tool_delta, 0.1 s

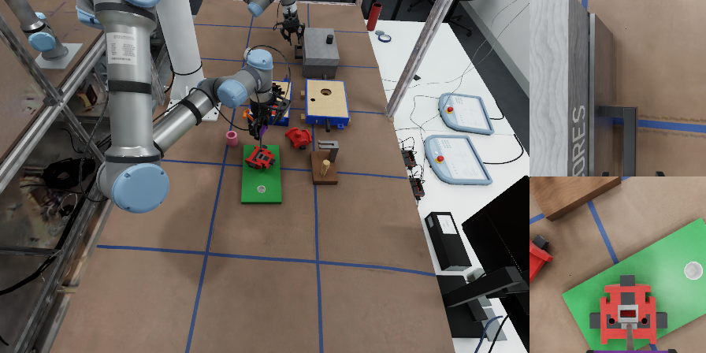R -6 785 763, 0 100 0, -46 0 -89, 65. L 181 870 1559, 24 97 -1, -97 24 4, 42. Camera 986, 1 82 58, 100 -1 0

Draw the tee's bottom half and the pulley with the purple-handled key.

R500493502500500504459 L500500500500500500499
